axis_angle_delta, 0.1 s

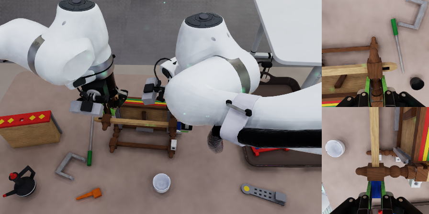R 419 -109 154, 0 1 -100, 100 -6 0, 19. L 467 120 155, 2 0 -100, 7 100 0, 22. Camera 12 -52 743, 63 2 -78, 3 -100 0

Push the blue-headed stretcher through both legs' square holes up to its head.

right position: 0.0 0.0 0.0; rotation: 0.68 -0.34 0.66 0.2; gripper: 3.4
left position: 0.0 0.0 0.0; gripper: 3.8
